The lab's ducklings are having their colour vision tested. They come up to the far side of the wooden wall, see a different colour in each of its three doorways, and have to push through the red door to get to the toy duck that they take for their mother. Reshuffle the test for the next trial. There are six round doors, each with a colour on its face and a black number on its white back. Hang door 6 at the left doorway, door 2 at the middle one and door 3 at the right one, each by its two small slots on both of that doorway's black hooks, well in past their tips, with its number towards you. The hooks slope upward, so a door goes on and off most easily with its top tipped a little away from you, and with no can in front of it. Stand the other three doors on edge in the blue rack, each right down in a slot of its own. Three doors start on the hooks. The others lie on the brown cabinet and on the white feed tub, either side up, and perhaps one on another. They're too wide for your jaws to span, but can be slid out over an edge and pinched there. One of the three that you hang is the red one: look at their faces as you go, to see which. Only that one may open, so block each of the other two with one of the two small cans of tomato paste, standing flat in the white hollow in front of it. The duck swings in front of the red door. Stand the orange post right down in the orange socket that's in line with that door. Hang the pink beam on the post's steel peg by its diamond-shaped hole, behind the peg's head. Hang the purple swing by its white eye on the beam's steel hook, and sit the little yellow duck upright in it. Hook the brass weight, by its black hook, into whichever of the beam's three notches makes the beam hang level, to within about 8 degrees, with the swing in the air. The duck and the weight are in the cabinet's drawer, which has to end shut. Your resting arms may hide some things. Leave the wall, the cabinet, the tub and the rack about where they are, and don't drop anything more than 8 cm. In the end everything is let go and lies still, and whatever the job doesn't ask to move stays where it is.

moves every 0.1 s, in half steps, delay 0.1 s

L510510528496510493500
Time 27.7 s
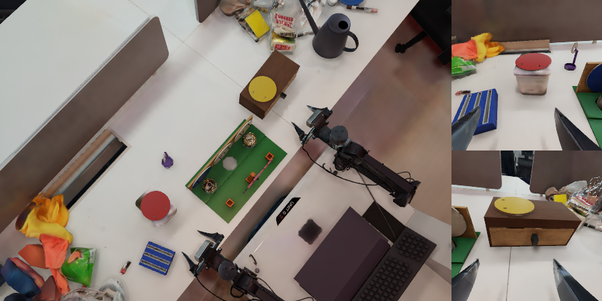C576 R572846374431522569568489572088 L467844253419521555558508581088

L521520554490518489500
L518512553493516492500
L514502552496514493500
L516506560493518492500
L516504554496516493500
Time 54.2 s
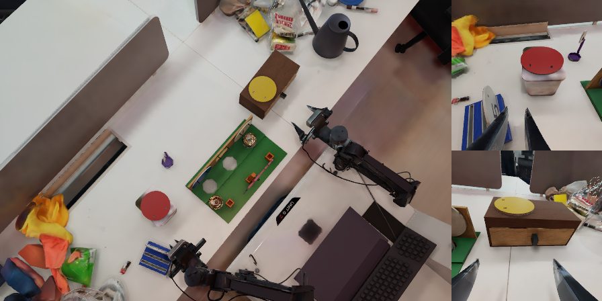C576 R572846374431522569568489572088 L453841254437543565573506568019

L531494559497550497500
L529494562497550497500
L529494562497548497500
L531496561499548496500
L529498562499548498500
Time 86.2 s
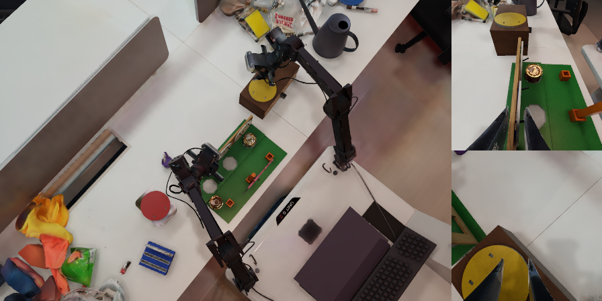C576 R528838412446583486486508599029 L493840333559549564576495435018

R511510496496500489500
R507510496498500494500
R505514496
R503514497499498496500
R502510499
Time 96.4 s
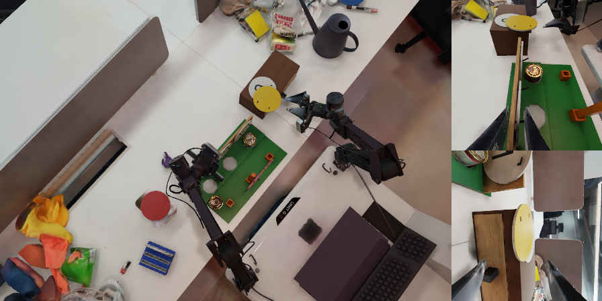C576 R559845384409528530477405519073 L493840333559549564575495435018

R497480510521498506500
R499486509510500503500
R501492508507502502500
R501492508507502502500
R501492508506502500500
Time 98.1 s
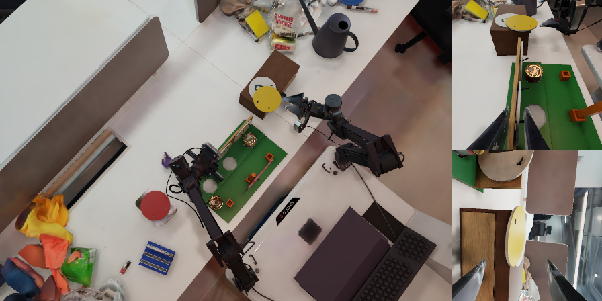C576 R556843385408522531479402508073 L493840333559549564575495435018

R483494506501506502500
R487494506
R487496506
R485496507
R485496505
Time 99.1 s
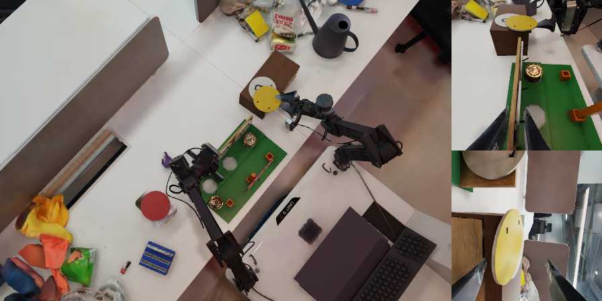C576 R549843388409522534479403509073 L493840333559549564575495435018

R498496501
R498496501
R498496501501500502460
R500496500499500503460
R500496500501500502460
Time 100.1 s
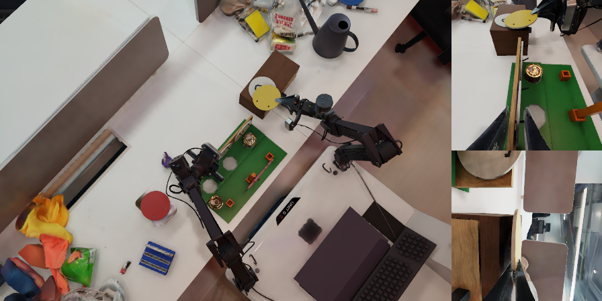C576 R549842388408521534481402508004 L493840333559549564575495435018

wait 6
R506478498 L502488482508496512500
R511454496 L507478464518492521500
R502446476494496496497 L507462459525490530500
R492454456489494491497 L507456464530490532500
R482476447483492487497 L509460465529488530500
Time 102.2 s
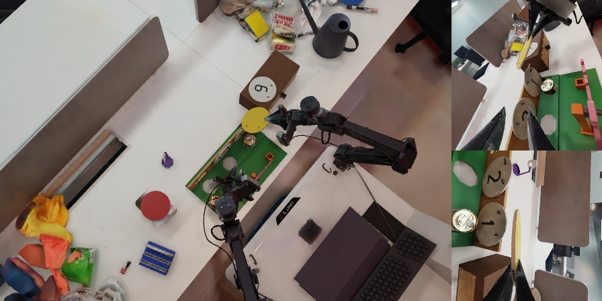C576 R535825360413548509455414526004 L511822316522528594574558466025

R469492451480488479497 L491494503503494501500
R469492451480488479497 L491494503
R468494450478486478497 L492492503
R483498468485492486497 L494494502
R485498469485492488497 L496496501
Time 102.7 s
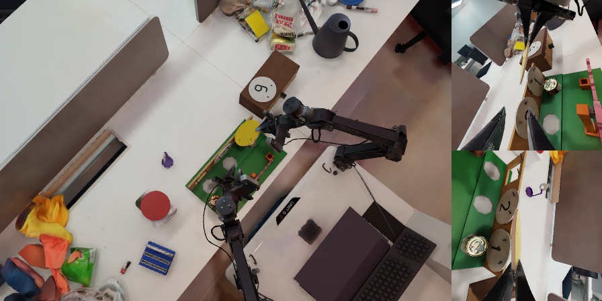C576 R527823349421561492440427531004 L510821316519527594574559468025

R482494466487490486497 L498496501
R478492465485490486497
R490496476489494491496
R494498481491494492497
R491494480491494492497
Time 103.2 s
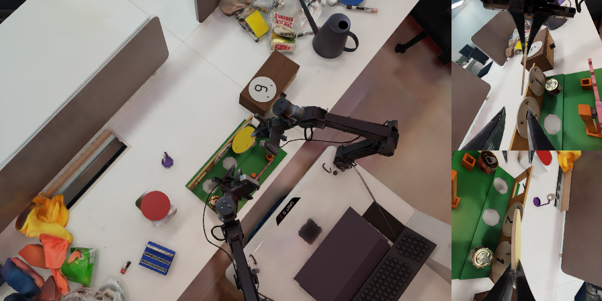C576 R523822344428568483431435533004 L509821316518527595575559469025

R490494478492494494497
R493496479492494494497
R494496481492496494497
R492496482492496494497
R492494482492494494497
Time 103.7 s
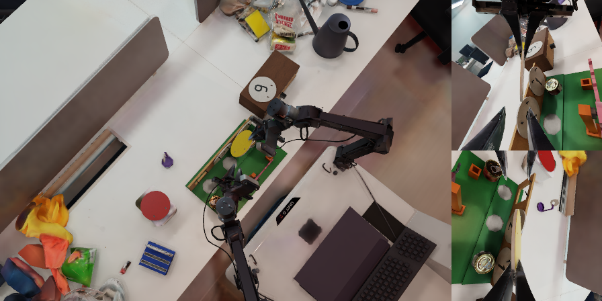C576 R520821340432570478427440533004 L509821316518527595575559469025

R495496487492496496497
R501498491495498498496
R502498493
R500498494
R501498496
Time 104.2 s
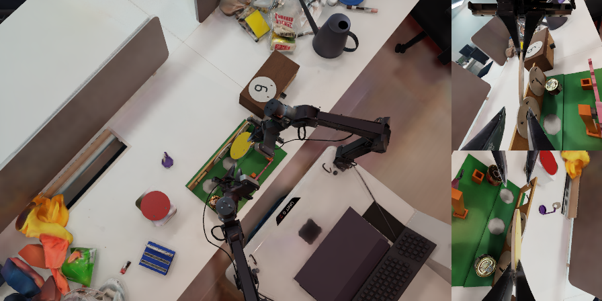C576 R520821339434571476426442533004 L509821316518527595575559469025

R501498496
R501498496
hold
hold
hold
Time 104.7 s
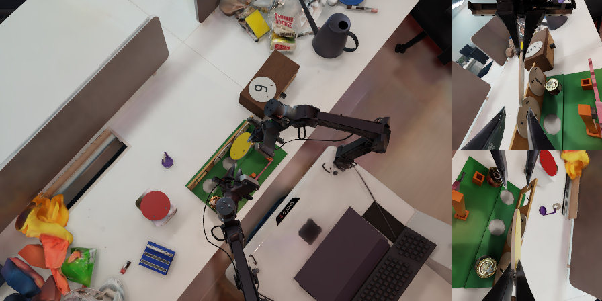C576 R520821339434571475426442533004 L509821316518527595575559469025

hold
L504506518
L507508532500502500500
L508512535
L505508528499502498500
L504506518
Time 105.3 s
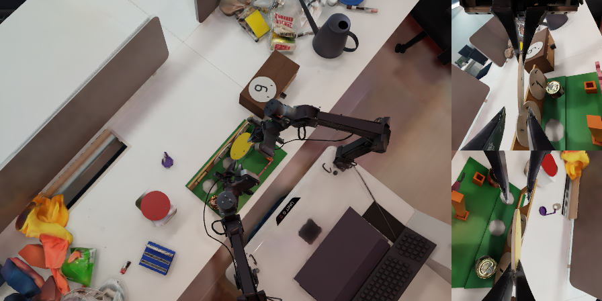C576 R520821339434571475425442533004 L510822321519527594574559468025

L503504514
L505506515
L505506515
L505508515
L503506509
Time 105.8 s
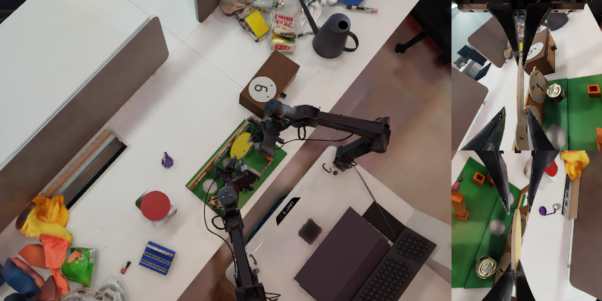C576 R520821339434571475425442533004 L511823325520527594575558468025

L503506509
L504504511
L503504509
L503504503
hold
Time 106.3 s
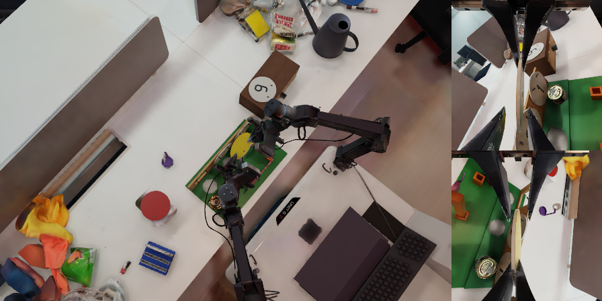C576 R520821339434571475425442533004 L511823327520527594575559468025

hold
L502504499498502501475
L502504499498502501475
L502504499498502501488
hold
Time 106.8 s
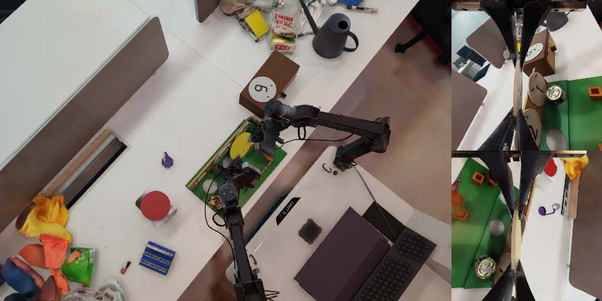C576 R520820339434570475426442533004 L512823327520527594574558467004

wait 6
R501500497500498500522
R501500497500498500522
R500500500500500500516
R499500503
R499500503
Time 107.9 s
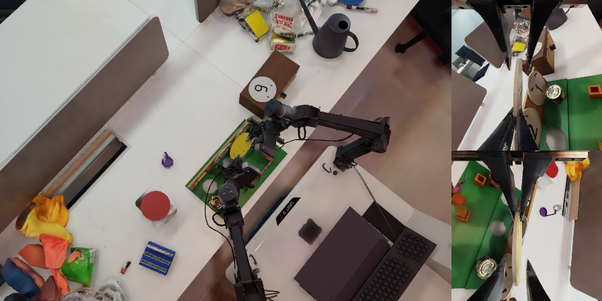C576 R520821338434571474425443533025 L512824327521528594574559466004

R497500503
R497500503
R512486511
R527470516
R544454517
R551444514
R536466507 L482498485501490497497
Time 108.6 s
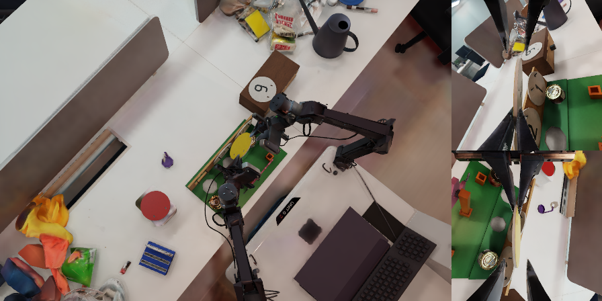C576 R526813342433570475426442534025 L512824327520528594574558467004

R518490498 L464498468501480496497
R505502496 L454496459499474496497
R503500497 L456496458498474494497
R503500497 L457498455498476494497
R503500497 L459500453496478493497
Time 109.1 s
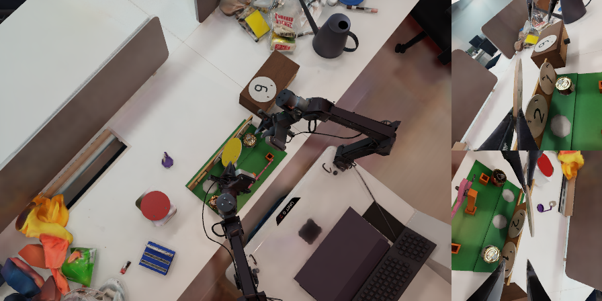C576 R528812342434570475426442534025 L502821318504525597580557482004

L461498452496480493497
L463498453496480493497
L465500453496480493497
L466500450496480493497
L466498450496482493497
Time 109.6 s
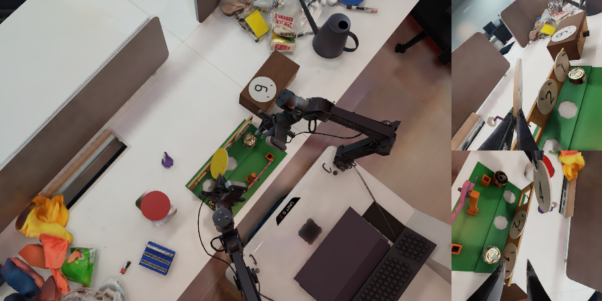C576 R528812342434571474425442533025 L493818307489525596584553496004

L466498450495482491497
L469498451495484491497
L473500450495484491497
L473498450497484491497
L473496452497486491497
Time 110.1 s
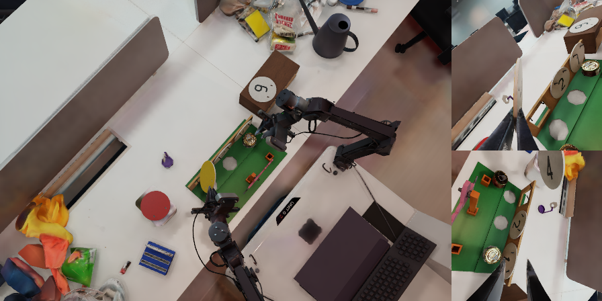C576 R528812342434571474425442533025 L485815296476526594586550508004

L473496452497486491497
L475494451497486491497
L475492451499486490497
L475494451499486490497
L475496451499486490497
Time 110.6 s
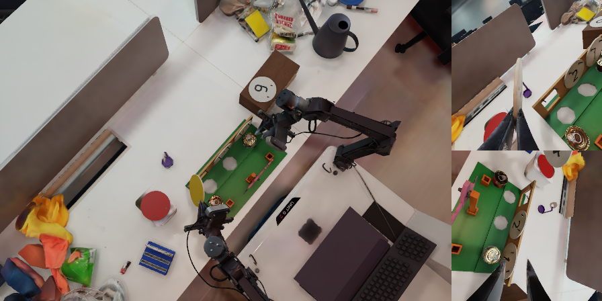C576 R528812342434570474425442533025 L478811284464528589587545521004

L475496451499486490497
L475496451498486488497
L477498451500486487497
L477500451500486487497
L478500453501486489497
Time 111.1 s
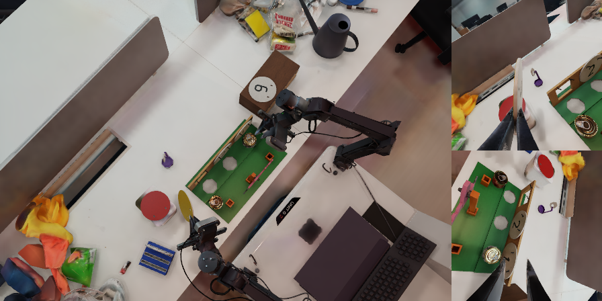C576 R528812342434570474425442533025 L469809270452530582585539536004

L478502453501486489497
L478504453500486487497
L475506451500484487497
L476508453502484487497
L476512453502484487497
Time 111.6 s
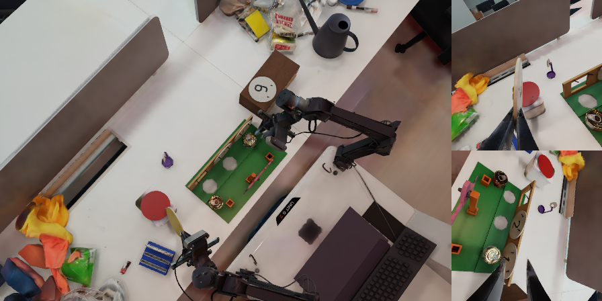C576 R528812342434570474425442533025 L462808258441533574580531551004

L476512453503484484497
L474516454503482484497
L474522456506482485497
L475528458506480485497
L473532458506478485497
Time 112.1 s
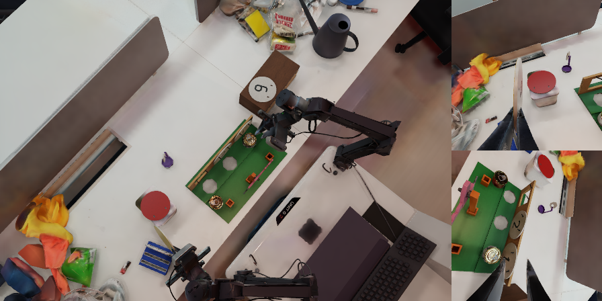C576 R528812342434570474425442533025 L455811247433537564573523564004

L472538461506478485497
L470542462506476485497
L472548467506476485497
L473550471506476487497
L477554476506476487497
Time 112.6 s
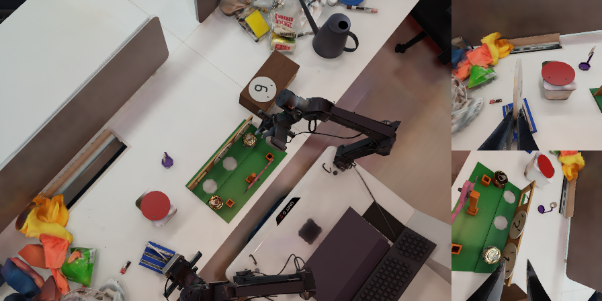C576 R528812342434570474425442533025 L448821238425542551561512579004

L476554481505476490497
L478556484505478490497
L479558488505478490497
L483554493506482492497
L488546496504484494497
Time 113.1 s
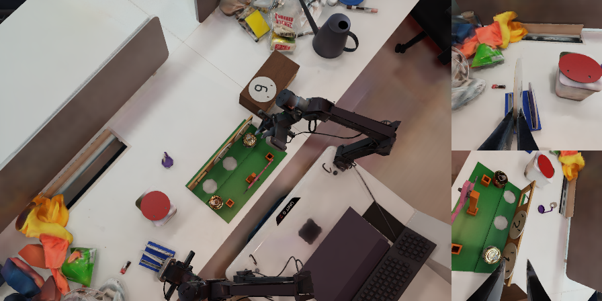C576 R528812342434570474425442533025 L444833235421547540548505588004

L490536497503488497497
L493522498501492497497
L493518498501494497497
L496520499501494497497
L498524501501494497497
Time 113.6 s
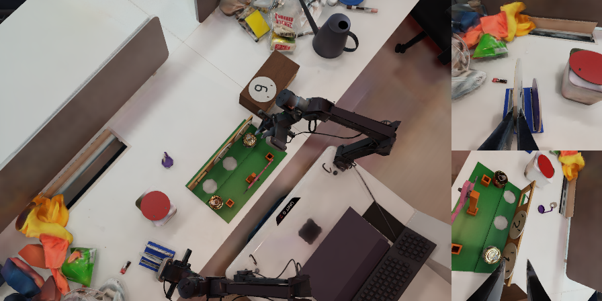C576 R528812342434570474425442533025 L442840234420548535541502591004

L496522501501496497497
L496518499501496497497
L496518499501496497497
L498520501501496497497
L500514500
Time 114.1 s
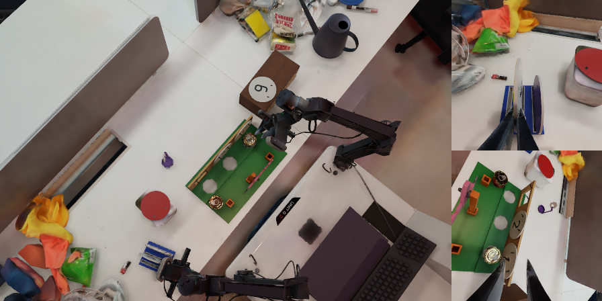C576 R528812342434570474425442533025 L441844234419549533537500593004

L500508500
L500504500
L500506500
L500506500
L502506499
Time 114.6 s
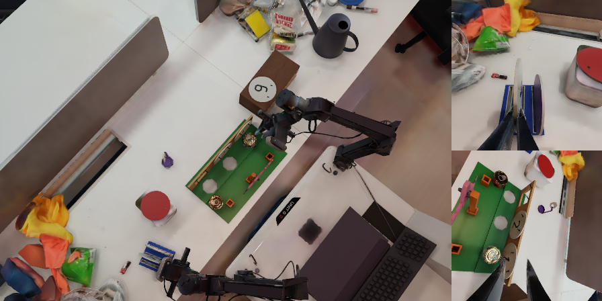C576 R528812342434570474425442533025 L441844234419549532537500593004

L502504499
hold
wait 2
L503508501
L504514501497502499497
L502520499
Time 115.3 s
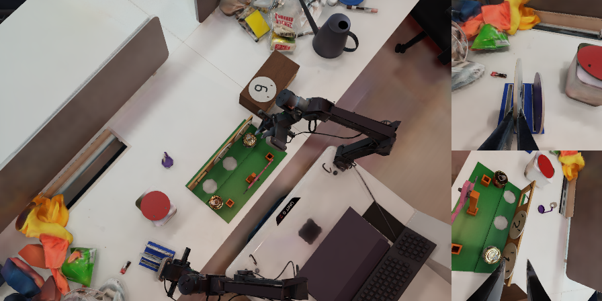C576 R528812342434570474425442533025 L441846234419550532537499593004

L498522501
L498522501
L496516501
L496514501501500504497
L496512501
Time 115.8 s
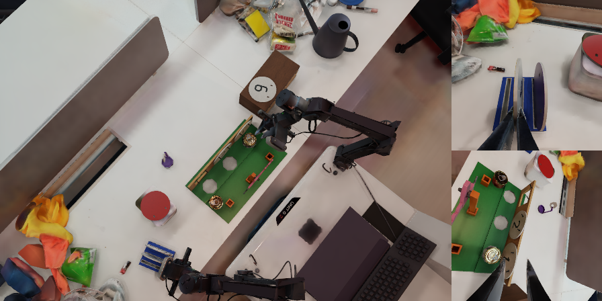C576 R528812342434570474425442533025 L442852234420551532537500593004

L498508501
L499506503497500503497
L499510504493500504497
L499508504492500503497
hold
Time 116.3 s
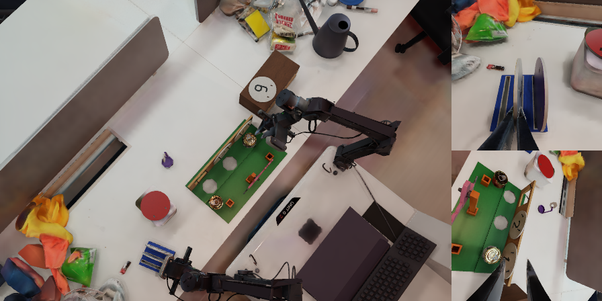C576 R528812342434570474425442533025 L442854235419550531537502593004

hold
hold
hold
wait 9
L500502500500500500517
L500502500500500500517
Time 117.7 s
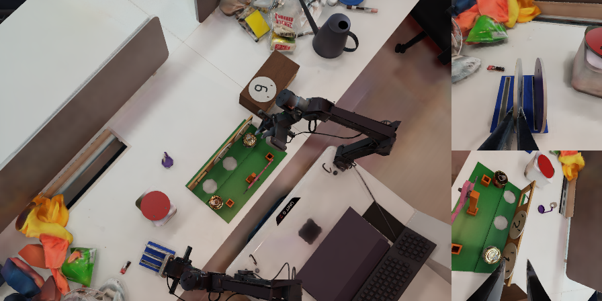C576 R528812342434570474425442533025 L442855235419550530537504593006

L500500500500500500512
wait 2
L498496501
hold
R501510523496510495500 L513488495
R504520543491520492500 L528480490
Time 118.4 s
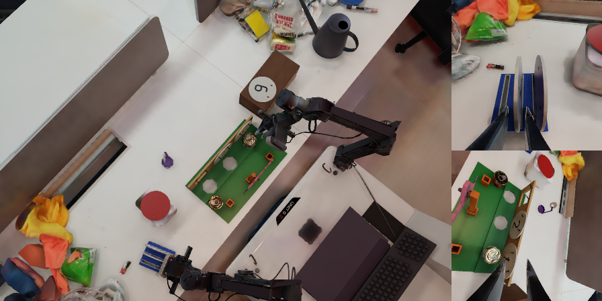C576 R528812342434571474426442534025 L442855235419550530537504593019

R504526556488528489500 L540482488
R504526556485528488500 L544490487502502495500
R502526556485528488500 L530500494502502493500
R505526558485528488500 L513508502502502493500
R504522556485530488500 L505506502
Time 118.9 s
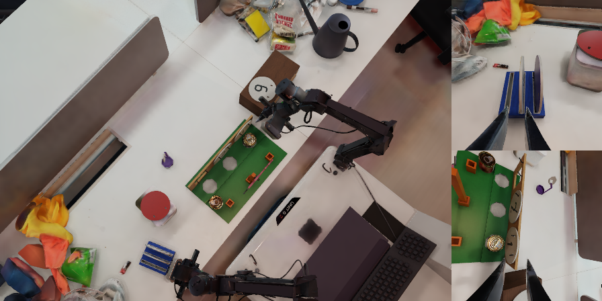C576 R529817355435574482430452553025 L448850232418549530536504593019

R504522556485530488500
R505524558485530486500
R508524561485532486500
R508524561487532486500
R507524559487532486500
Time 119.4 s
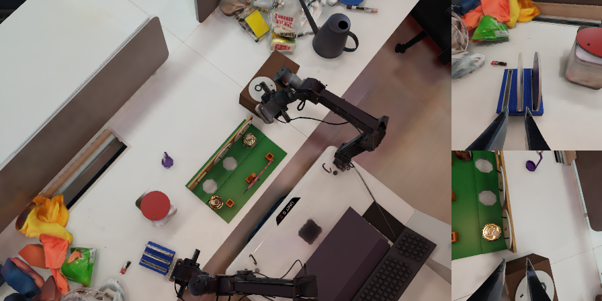C576 R530822369438578488441465573025 L449851232419550531537503593019

R507524559485532486500
R509526558485532486500
R509524558485532486500
R509524558485534486500
R510524560484534484500
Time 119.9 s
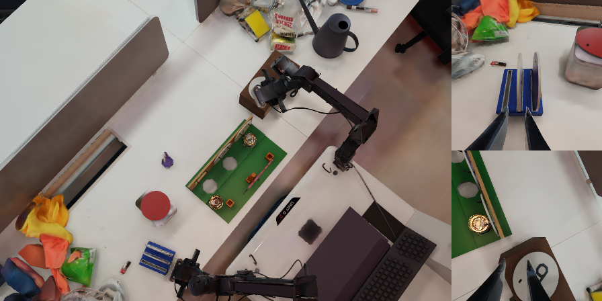C576 R531827384444583494461480590025 L449851232419550531537503593019

R510526560484534484500
R509526558484532484500
R510526556484532484500
R510526556485532486500
R510526556485534486500
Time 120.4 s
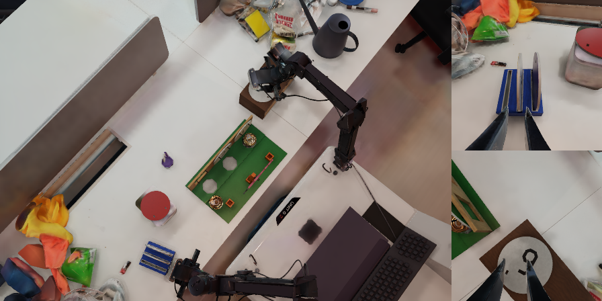C576 R532832398452588496483495598025 L449851232419550531537503593019

R510526556484532484500
R512528553484532484500
R511520532488522489500
R509518527490518491500
R508516529490518491500
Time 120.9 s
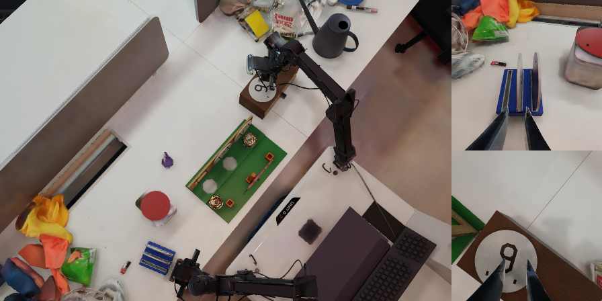C576 R533836408458591497501504600025 L449851232419550531537503593019

R509522533490520489500
R511518520493514492500
R507518508496508495500
R506518504499504496500
R504522507
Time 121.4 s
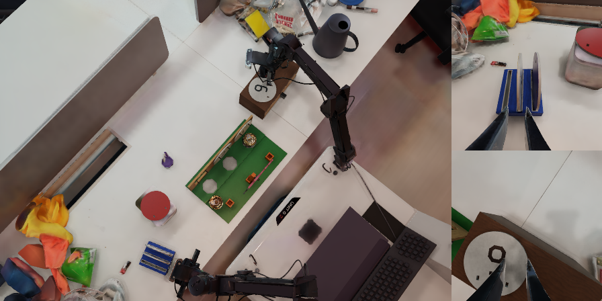C576 R533840413461592496511509599025 L449851232419550531537503593019

R504522507499504496500
R504520507499504496500
R504522507499504496500
R504520507
R504516507
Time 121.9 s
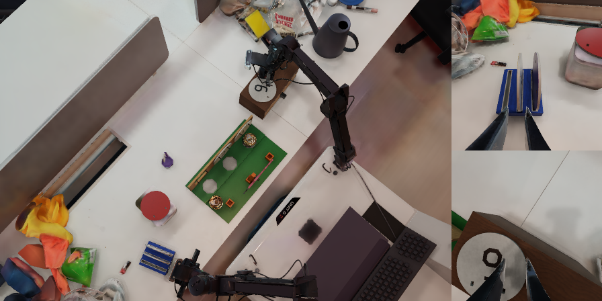C576 R533843413462592495512510599025 L449851232419550531537503593019

R504510505
R506508504
R505506502
R505506502
R505506502
R505506502
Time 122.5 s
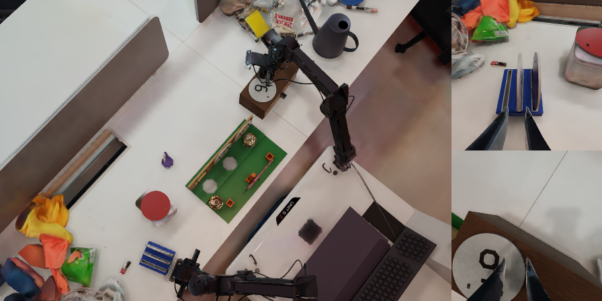C576 R533844414462592496513510599025 L449851232419550531537503593019

R503504501
hold
hold
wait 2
R497510497
R492524496
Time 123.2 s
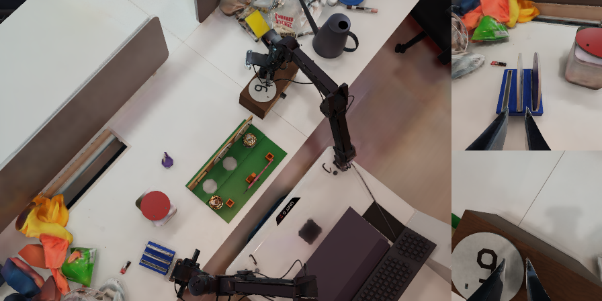C576 R534845414463593496513510599025 L449851232419550531537503593019

R493524498
R494514500
R496504501
R496504501
R498504494
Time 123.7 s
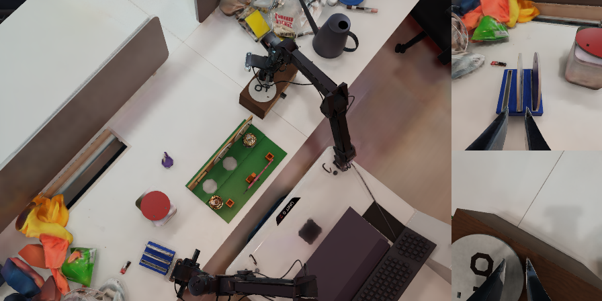C576 R534848414463593496514510599025 L449851232419550531537503593019

R498502488
R501502478
R502502470
R505504458
R506504456
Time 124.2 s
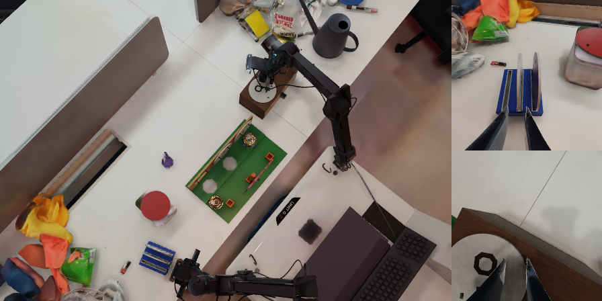C576 R534848410462592498514508599025 L449851232419550531537503593019

R506504456
R506504462
R505504466
R505504477
R504506480
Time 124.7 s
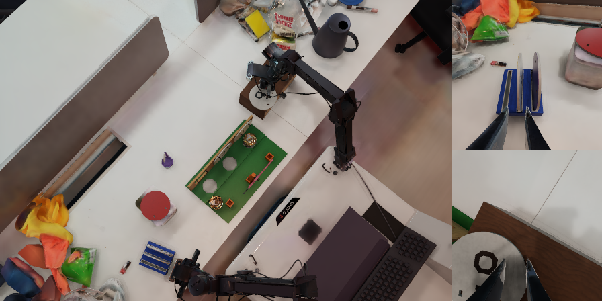C576 R535848404462592498514508599025 L449851232419550531537503593019

R503506478
R504506473
R505506471
R506506473
R506506479
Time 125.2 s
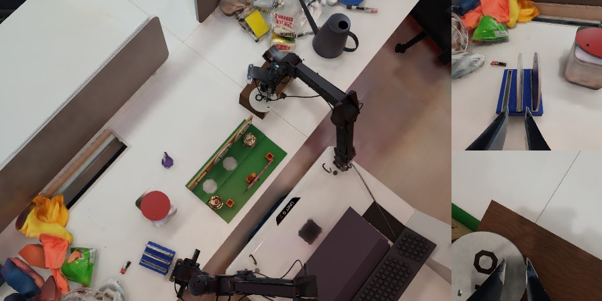C576 R535848402462592498514508599025 L449851232419550531537503593019

R505506484
R504506488
R504506488
R500500500500500500500
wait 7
R508478493494504502500
R515456489491508505500
R518454479489518518500
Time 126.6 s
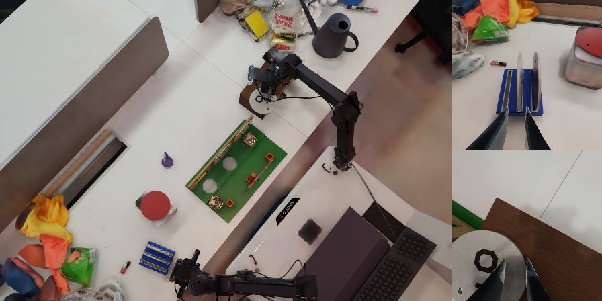C576 R536846399462593496516511598025 L449851232419550531537503593019

R519464476491528529500
R516476478492532532505
R511480482493532534505
R507478483493532536500
R507478483493532536500
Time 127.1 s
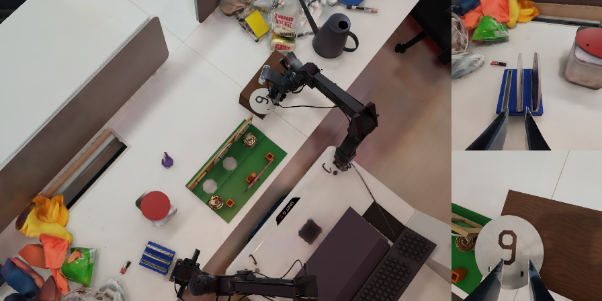C576 R542842392444583500536524590030 L449851232419550531537503593019

R506480485493532534500
R506482487493534534500
R506482487493534534500
R504482488493534536500
R502482489495532535505
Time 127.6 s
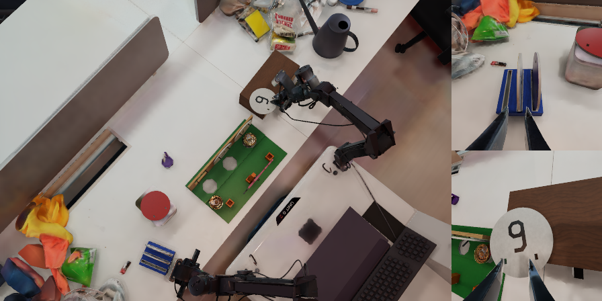C576 R546841386428569512551540576030 L449851232419550531537503593019

R502482489495532534505
R501482491495532534505
R502484495495534534500
R503484497495536534500
R503482497495536534500
